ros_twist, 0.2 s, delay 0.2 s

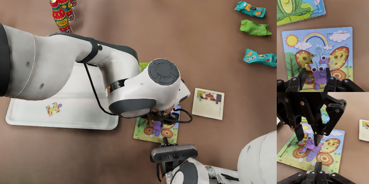R 216 -85 20, 76 12 -64, 14 -99 -1, 0. L 281 -50 37, 0 0 -100, -20 -98 0, 41. Camera 8 -14 861, 42 3 -91, 4 -100 -1

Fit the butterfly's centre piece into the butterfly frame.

right_twist: {linear: {x: 0.000, y: 0.000, z: 0.000}, angular: {x: 0.00, y: 0.00, z: 0.00}}
right_gripper: {position: 0.000}
left_twist: {linear: {x: 0.002, y: 0.002, z: -0.020}, angular: {x: 0.01, y: 0.00, z: 0.02}}
left_gripper: {position: 0.001}
